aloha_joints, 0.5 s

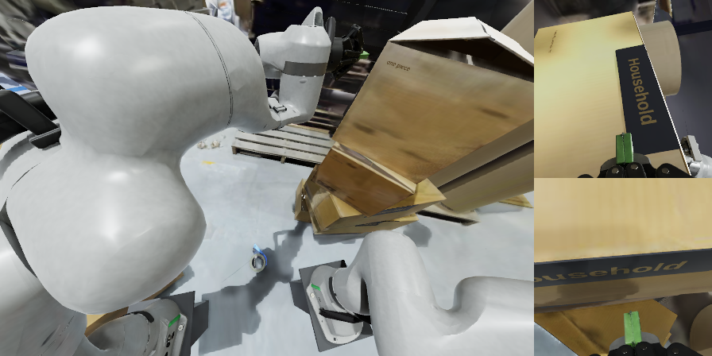R joints 66 -48 -81 -59 -19 77 -73, 378 -778 1037, 50 32 -80, 66 -74 12, 0. L joints -43 35 -6 -62 -97 151 16, 581 -401 1024, 22 -98 -1, -4 -2 100, 0. Camera 78 -4 1163, 54 -17 -82, -17 -98 9
[-0.745, 0.606, -0.113, -1.085, -1.687, 2.630, 0.281, 0.00, 1.157, -0.838, -1.421, -1.031, -0.325, 1.348, -1.274, 0.00]

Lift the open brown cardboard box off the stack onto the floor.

[-0.768, 0.712, -0.115, -0.930, -1.670, 2.643, 0.234, 0.00, 1.157, -0.838, -1.421, -1.031, -0.325, 1.348, -1.274, 0.00]
